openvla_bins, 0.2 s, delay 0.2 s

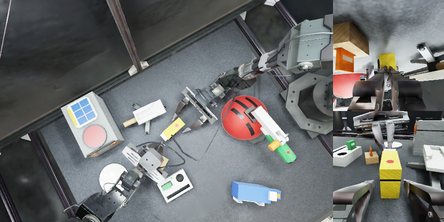R 45 47 735, -74 68 4, -67 -73 12, 49. L -22 105 702, 48 -53 70, -75 -66 1, 0. Camera 753, 0 -17 -99

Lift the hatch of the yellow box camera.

128 128 128 128 128 128 239 129 128 128 128 128 128 0
